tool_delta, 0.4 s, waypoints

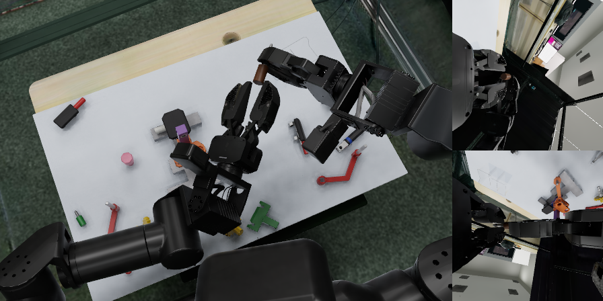R 87 752 392, -69 50 53, -51 -85 13, 10. L 64 758 343, 31 -3 95, 73 -63 -26, 34. Camera 1046, 1 96 28, 100 -1 0

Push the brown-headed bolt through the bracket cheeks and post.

R500500500500500500490 L500500509500500500466
